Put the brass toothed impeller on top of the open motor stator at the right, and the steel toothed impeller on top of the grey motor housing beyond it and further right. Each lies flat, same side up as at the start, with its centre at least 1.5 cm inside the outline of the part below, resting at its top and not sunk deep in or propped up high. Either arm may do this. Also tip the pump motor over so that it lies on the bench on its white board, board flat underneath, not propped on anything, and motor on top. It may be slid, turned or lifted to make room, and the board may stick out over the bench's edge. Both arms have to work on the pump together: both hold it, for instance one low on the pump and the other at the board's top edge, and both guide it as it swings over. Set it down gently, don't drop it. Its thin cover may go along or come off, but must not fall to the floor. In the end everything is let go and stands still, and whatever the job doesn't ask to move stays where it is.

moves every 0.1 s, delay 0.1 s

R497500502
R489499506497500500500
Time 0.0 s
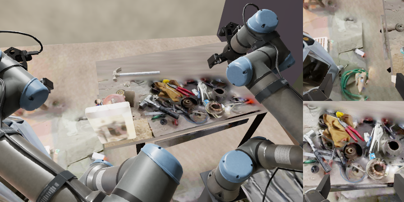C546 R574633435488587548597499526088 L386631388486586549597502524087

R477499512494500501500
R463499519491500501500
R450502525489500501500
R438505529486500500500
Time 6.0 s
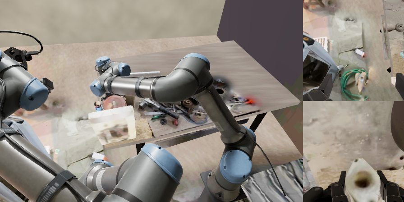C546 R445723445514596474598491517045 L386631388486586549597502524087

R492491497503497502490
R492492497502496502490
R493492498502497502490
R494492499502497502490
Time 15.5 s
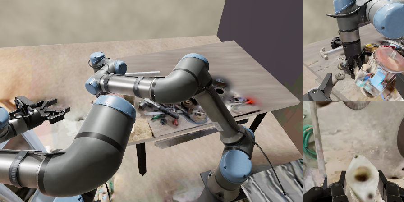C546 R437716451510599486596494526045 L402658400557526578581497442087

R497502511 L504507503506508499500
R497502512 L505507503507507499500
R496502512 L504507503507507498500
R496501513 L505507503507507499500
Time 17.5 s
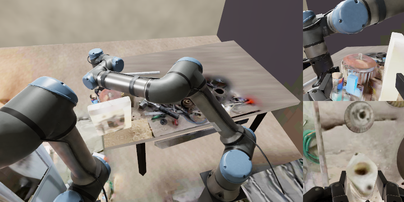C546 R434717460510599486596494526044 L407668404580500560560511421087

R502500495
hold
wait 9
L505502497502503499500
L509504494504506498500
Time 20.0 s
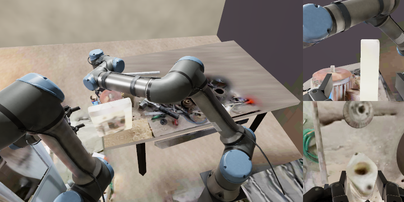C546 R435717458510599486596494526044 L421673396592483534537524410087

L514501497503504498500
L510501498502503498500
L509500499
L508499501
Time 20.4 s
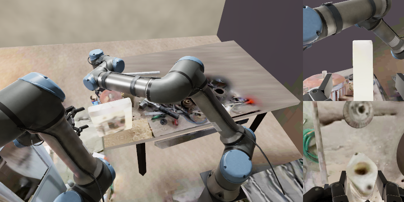C546 R435717458510599486596494526044 L425673395594480528533526409087

L510498502501501500500
L509498502
L508498501
L506499501
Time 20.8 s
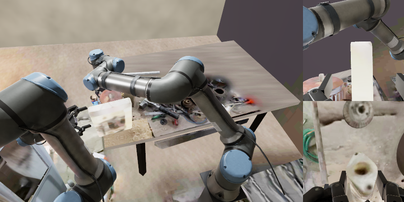C546 R435717458510599486596494526044 L428672395594480527532527409087

L506499501
L506499501
L505498501
L505499501
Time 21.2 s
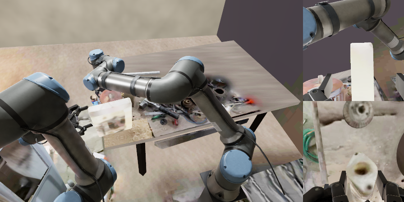C546 R435717458510599486596494526044 L430672395594480527532527409087

L504499501
L505499501
L504499501
L504499501
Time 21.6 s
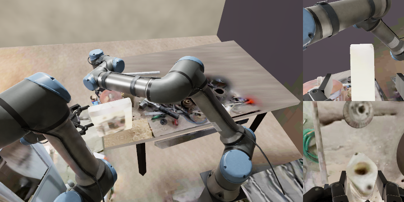C546 R435717458510599486596494526044 L431671396594480527532527409087

L503499501
L503499501
L503499501
L503499501
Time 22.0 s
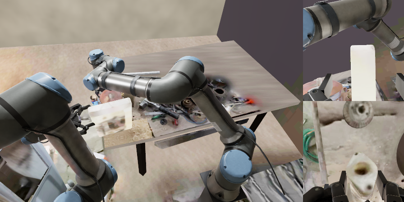C546 R435717458510599486596494526044 L432671396594480527532527409087

L503499501
L503500501
L503500501
L503499500
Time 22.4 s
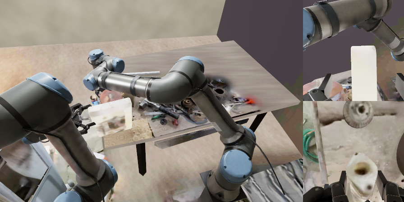C546 R435717458510599486596494526044 L433671397594480527532527409087

L503499500
L503499500
L502500501500500499460
L501500500500500499460
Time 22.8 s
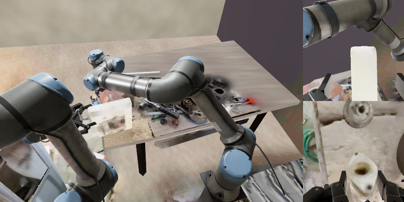C546 R435717458510599486596494526044 L434670397594480527532527409087

L501501500500500499460
L500500500500500500460
L500500500500500500460
L500500500500500500460
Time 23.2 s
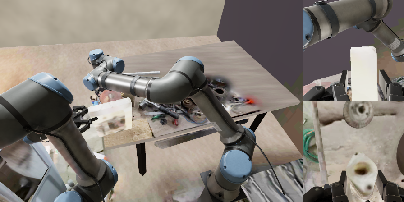C546 R435717458510599486596494526044 L434670397594480527532527409042

L500500500500500500463
L500501500500500500467
L500500500500500500467
L500500500500500500467
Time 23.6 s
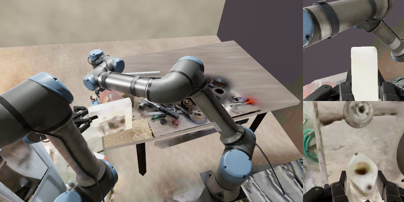C546 R435717458510599486596494526044 L434670397594480527532527409033

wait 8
R500500500500500500528
R500500500500500500528
R500500500500500500528
R500501500500500500521
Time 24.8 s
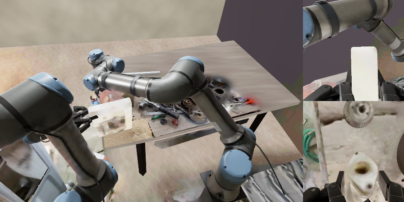C546 R434716458510599486596494526057 L434670397594480527532527409033

R500502500500500500509
hold
hold
hold
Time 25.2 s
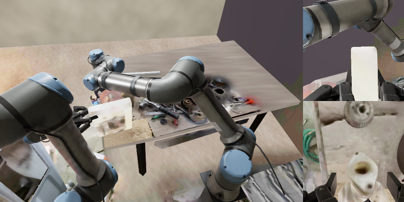C546 R434717458509599486596494526072 L434670397594480527532527409033

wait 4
R500502501498500500500
R500503501497500501500
R500504501496500502500
R500504501497501502500
R500505501497501502500
R500505501498501502500
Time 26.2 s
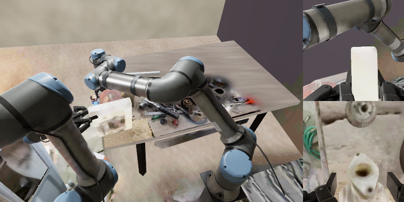C546 R434718458507598482597498526072 L434670397594480527532527409033

R500503502498500502500
R500503501498500502500
R500502502498500502500
R500503501
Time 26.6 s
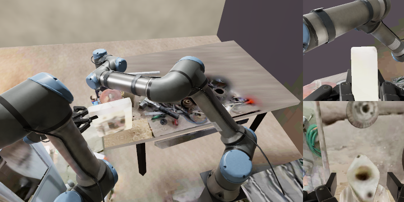C546 R434719458505598480597501525072 L434670397594480527532527409033

R500503501498500501500
R500504501497500501500
R500504501497501502500
R500503501497501502500
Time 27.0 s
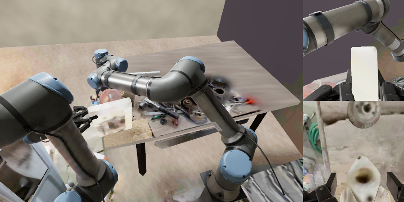C546 R434720459503597477597503525072 L434670397594480527532527409033

R500503501
R500501502
R501502501
hold
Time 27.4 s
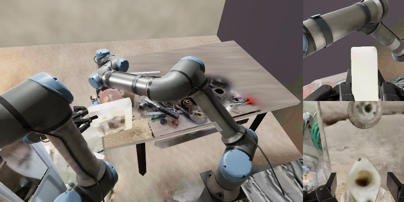C546 R434720459501597475597505524072 L434670397594480527532527409033

hold
hold
R501502501499500500460
R502503501499500500460
R501503501499500500460
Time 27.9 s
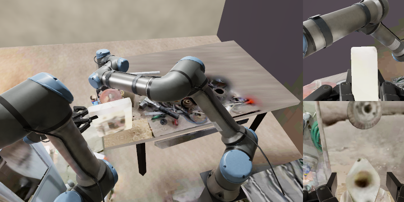C546 R434721459501597475597505524063 L434670397594480527532527409033

R500501500500500500460
R501500500501500500460 L501501498501500500540
R501499500502500501460 L501501496501501500540
R501497499503500501460 L502502494503501501540
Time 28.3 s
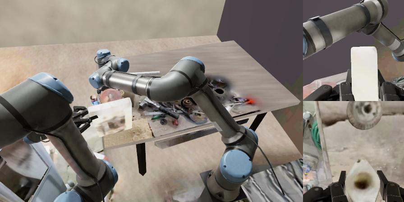C546 R434721459501597475597506524046 L434670397594479527532527409037

R500500500500500500490 L500500500500500500540
R500500500 L500500500500500500535
L498497505498499499524
R499504502 L499499502500500500512
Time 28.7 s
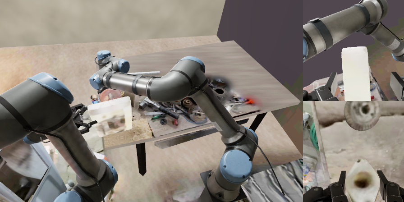C546 R435723459501597475597505524046 L434670397594480527532528409082

R500503501
R500502501
hold
hold
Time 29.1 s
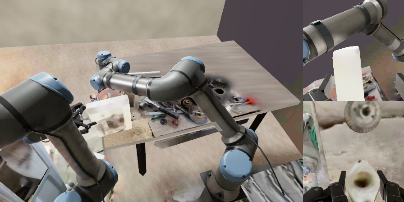C546 R434724460501597475597506524046 L434670397594479527532528409087

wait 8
R500499500501500500490
R500498499
R500496499502500500490 L500500499
R500493498502500501490 L500500498
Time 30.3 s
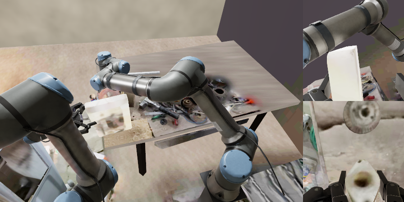C546 R435724460501597476597505524045 L434670397594479527532528409087

R500491497503500501490 L500501497
R499490497503500502490 L501501496501500501500
R499489497504500502490 L501501495502501501500
R498488497504500502490 L501501494
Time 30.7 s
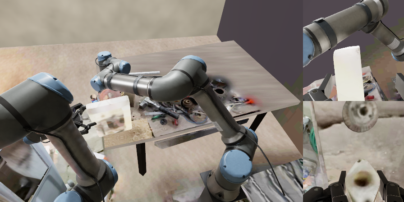C546 R435723459500598479597505524046 L434671396594480527532528409087

R498489497503500502490 L501501496
R498490497503500502490 L501501496501500500500
R498489497503500502490 L501501496
R498489497503500501490 L501501495502500501500
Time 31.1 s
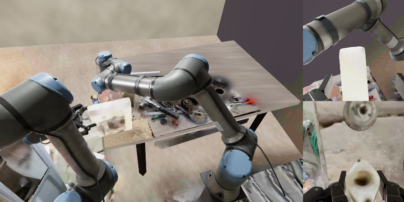C546 R436722459499599483597505524045 L434671395595480526531530410087

R498490497503499501490 L500501496
R498490498503499502490 L501501496502500501500
R498490498503500502490 L501501496
R498491498 L501501496
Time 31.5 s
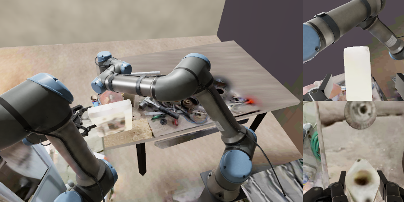C546 R436720458498599486597505525045 L435671394595480525531532410087

R498491498502500502490 L500501496501501500500
R498491498 L500501496
R498490498502500502490 L501501497502501500500
R498491499 L501500498
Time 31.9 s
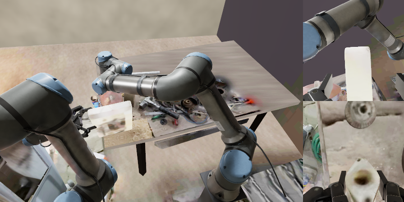C546 R436719457497599488597506525045 L435671392595480524530533410087

R498491498502500501490 L501501497
R497492499 L501501497
R498491499502500502490 L500501497501500501500
R498492499502500502490 L500500497
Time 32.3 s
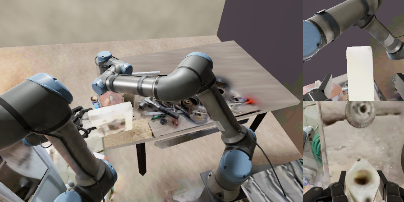C546 R436718457497599489597505525045 L435672392595479524529534411087

R498491499503500502490 L500500497
R498491499 L501501497
R498492499 L501501497
R498492499 L501501497501500500500
